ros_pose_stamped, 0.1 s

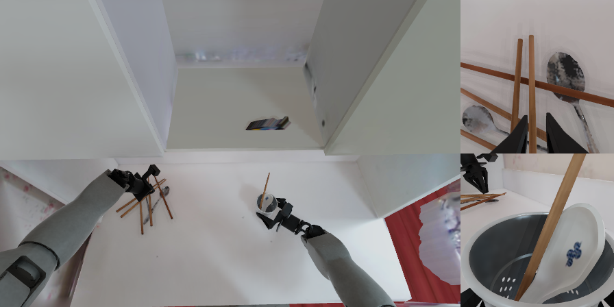R 478 -74 54, 57 82 -9, 82 -57 -1, 76. L 555 402 41, 24 -25 -94, -73 -68 0, 17. Base. Camera 163 60 943, 54 0 -84, 0 -100 0
right_pose: {position: {x: 0.4781, y: -0.0742, z: 0.0542}, orientation: {x: -0.655, y: -0.339, z: -0.597, w: 0.316}}
right_gripper: {position: 0.0764}
left_pose: {position: {x: 0.5548, y: 0.4021, z: 0.0407}, orientation: {x: 0.902, y: -0.392, z: 0.164, w: 0.070}}
left_gripper: {position: 0.0166}
base: {forward: 0.0000, left: 0.0000, turn_left: 0.000}

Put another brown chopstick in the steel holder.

right_pose: {position: {x: 0.4782, y: -0.0742, z: 0.0543}, orientation: {x: -0.655, y: -0.339, z: -0.597, w: 0.316}}
right_gripper: {position: 0.0628}
left_pose: {position: {x: 0.5544, y: 0.4093, z: 0.0322}, orientation: {x: 0.906, y: -0.386, z: 0.158, w: 0.066}}
left_gripper: {position: 0.0165}
base: {forward: -0.0001, left: 0.0001, turn_left: 0.000}
